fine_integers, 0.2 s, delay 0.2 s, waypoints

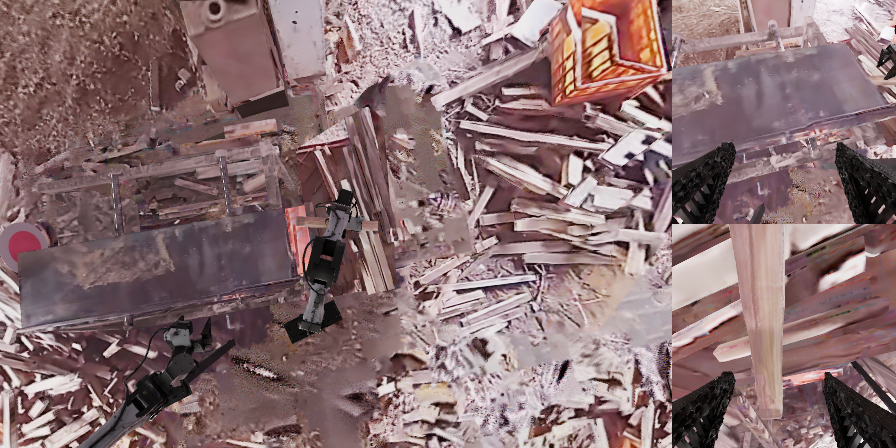R 299 -554 123, -2 8 -100, -87 50 6, 79. L 192 8 397, 68 -38 -62, -50 -87 0, 88. Camera 160 -487 1497, 11 -5 -99, -44 -90 0
29941,-55430,12275,-15617,26988,1319,7857,19240,793,39735,25605,-6814,12344,8755

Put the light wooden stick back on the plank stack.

30548,-57030,15193,-15835,27116,168,7950,19262,793,39746,25687,-6822,12284,8843
